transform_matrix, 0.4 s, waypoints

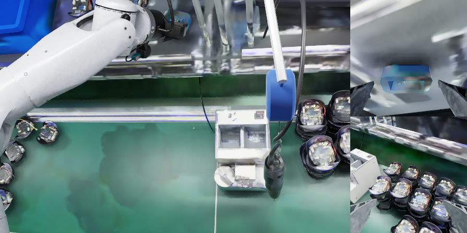R 256 -506 301, 73 39 -56, 48 -88 2, 82. L 638 12 267, 54 -20 -82, 35 94 0, 82. Camera 159 -199 966, 30 24 -92, 7 -97 -23
right matrix: 0.482 0.481 0.732 0.256 0.285 -0.877 0.388 -0.506 0.828 0.022 -0.560 0.301; gripper: 0.082
left matrix: -0.766 0.354 0.537 0.638 0.290 0.935 -0.202 0.012 -0.574 0.001 -0.819 0.267; gripper: 0.082

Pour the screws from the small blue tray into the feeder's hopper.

left matrix: -0.766 0.355 0.535 0.648 0.293 0.935 -0.202 0.008 -0.572 0.002 -0.820 0.251; gripper: 0.083
